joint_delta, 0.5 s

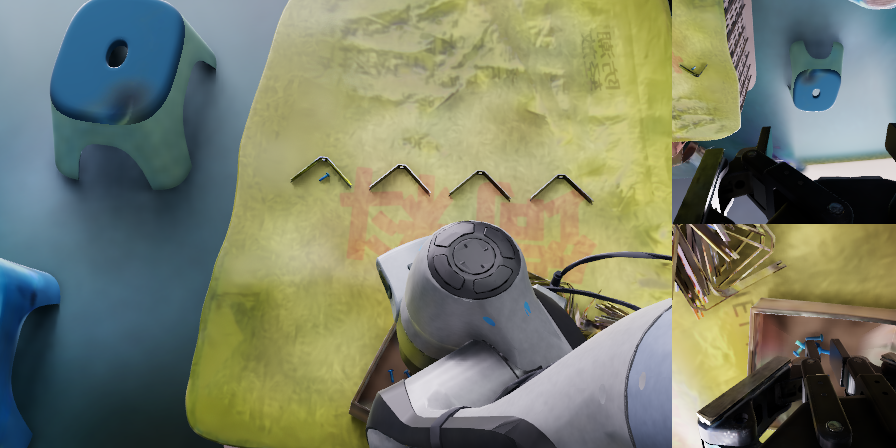R joints 32 2 3 -158 1 161 -38, 320 -79 34, 0 1 -100, -96 29 0, 16. L joints 4 -63 7 -158 2 125 8, 349 361 394, 48 -1 -88, 1 100 -1, 88. Camera 70 3 950, 43 3 -90, 7 -100 0

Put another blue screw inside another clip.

R496522497500497519485501
